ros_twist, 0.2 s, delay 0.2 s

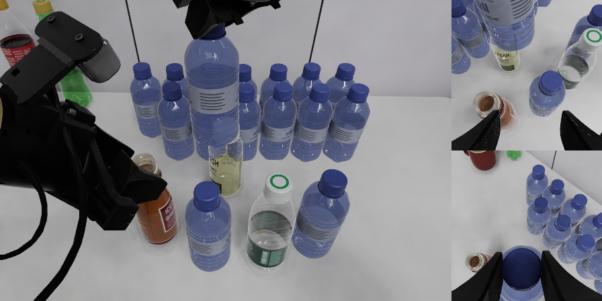R 345 3 322, 49 46 -74, 69 -73 0, 29. L 236 74 215, 46 -48 -75, -72 -70 1, 52. Camera 34 -16 440, 72 0 -70, 1 -100 1

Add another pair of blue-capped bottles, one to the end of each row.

right_twist: {linear: {x: 0.035, y: 0.075, z: -0.043}, angular: {x: -0.01, y: 0.00, z: 0.05}}
right_gripper: {position: 0.010}
left_twist: {linear: {x: -0.008, y: 0.000, z: -0.001}, angular: {x: 0.01, y: -0.01, z: -0.01}}
left_gripper: {position: 0.053}
